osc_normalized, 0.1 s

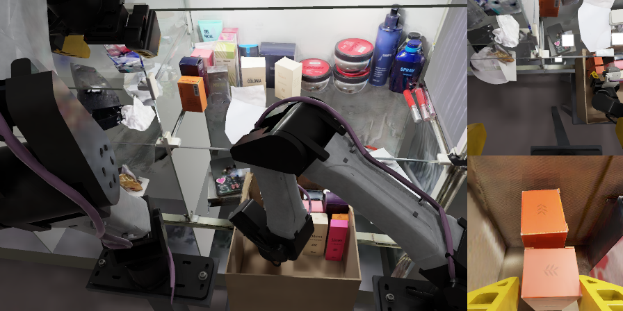R 266 49 -181, 81 4 -58, 7 -100 2, 40. L 197 278 305, 47 1 -88, 2 -100 0, 94. Camera -243 5 552, 68 18 -71, 16 -98 -8

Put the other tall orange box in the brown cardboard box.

[-0.002, 0.000, 0.010, 0.002, -0.006, -0.007, -0.22, 0.000, 0.000, 0.000, 0.000, 0.000, 0.000, -1.00]
